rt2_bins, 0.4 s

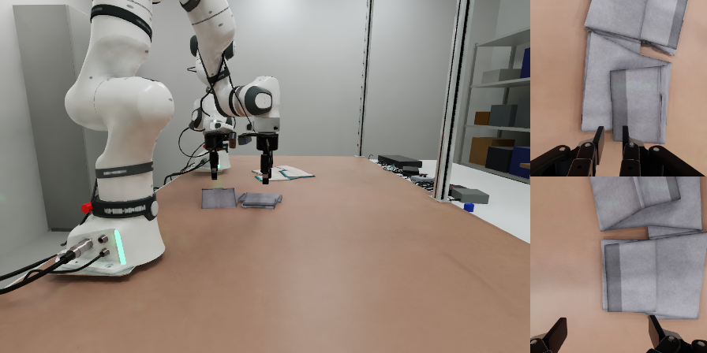R 299 -129 97, 0 0 -100, 8 100 0, 89. L 82 5 86, 7 -42 -91, 15 -89 42, 23. Camera 331 -1159 340, -4 98 -21, 100 4 0

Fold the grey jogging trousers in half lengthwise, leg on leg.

0 126 127 108 128 128 130 117 129 121 113 126 128 129 187
